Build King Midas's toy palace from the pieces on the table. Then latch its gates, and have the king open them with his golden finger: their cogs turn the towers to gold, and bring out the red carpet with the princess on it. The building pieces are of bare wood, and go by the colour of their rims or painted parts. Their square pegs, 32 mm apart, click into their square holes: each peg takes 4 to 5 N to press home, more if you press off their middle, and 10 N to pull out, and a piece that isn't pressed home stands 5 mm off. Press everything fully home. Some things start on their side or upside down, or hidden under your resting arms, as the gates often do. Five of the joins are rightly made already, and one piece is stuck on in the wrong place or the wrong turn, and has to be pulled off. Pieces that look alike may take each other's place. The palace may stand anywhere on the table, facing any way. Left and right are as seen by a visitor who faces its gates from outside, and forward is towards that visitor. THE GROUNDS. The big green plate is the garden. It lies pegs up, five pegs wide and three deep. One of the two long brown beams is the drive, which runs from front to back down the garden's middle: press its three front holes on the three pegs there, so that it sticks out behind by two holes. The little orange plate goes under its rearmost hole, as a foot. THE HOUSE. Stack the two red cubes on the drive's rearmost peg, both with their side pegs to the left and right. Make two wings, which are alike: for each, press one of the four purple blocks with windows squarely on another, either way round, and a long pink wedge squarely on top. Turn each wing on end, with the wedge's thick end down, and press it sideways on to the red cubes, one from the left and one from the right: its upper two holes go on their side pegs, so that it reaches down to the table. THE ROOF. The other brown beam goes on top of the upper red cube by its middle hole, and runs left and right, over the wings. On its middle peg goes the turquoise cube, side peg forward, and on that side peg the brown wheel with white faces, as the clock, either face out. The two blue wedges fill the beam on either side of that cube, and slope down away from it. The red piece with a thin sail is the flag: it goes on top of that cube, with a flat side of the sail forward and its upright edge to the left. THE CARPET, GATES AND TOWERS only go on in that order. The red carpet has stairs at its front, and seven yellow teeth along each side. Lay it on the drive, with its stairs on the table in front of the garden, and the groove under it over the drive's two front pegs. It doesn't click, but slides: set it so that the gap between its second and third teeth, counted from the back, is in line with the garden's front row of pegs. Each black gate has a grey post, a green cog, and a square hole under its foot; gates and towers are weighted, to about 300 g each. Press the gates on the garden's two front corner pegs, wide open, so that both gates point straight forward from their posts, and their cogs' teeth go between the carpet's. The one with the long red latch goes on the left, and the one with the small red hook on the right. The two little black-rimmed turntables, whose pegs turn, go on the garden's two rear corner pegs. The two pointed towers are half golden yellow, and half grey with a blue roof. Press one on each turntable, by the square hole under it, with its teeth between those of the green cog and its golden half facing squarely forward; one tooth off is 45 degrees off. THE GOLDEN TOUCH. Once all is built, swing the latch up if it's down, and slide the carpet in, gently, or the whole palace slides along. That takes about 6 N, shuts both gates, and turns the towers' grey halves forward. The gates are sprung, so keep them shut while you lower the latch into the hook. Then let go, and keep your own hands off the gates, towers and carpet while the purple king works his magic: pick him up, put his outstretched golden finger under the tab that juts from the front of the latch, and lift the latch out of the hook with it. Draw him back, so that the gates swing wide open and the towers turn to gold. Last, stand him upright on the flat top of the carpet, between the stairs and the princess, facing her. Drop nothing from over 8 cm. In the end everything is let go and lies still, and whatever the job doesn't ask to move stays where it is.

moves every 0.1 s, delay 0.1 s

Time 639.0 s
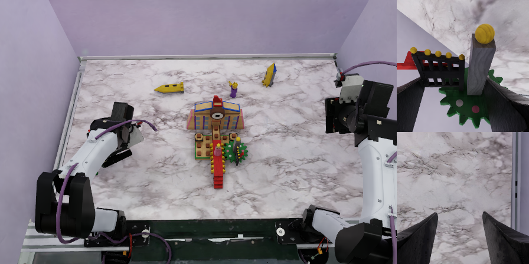C560 R608685369511571570599483502056 L417717358452583529544551426071

L502482538534486502490
L502482538534486501490
L503481539535486500490
L503479539536486499490
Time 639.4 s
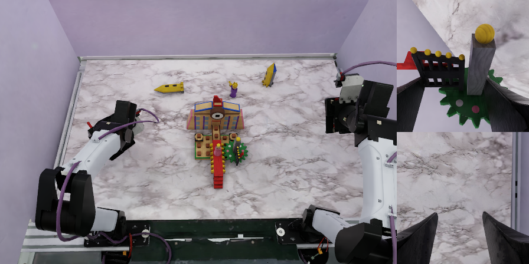C560 R608685369511571570599483502056 L418717366449575542551566445071

L503478540536486499490
L504477540537485498490
L504476541537485497490
L504475540538486496490
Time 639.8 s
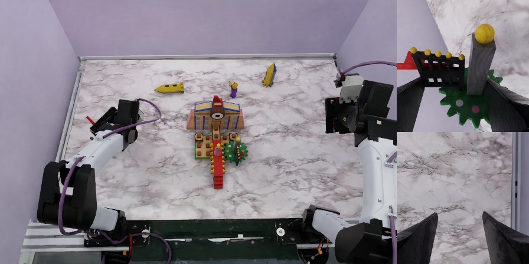C560 R608685369511571570599483502056 L419717374445565552557575467071

L504473540539486495490
L504472540540486494490
L505471540540486493490
L506470540540487492490
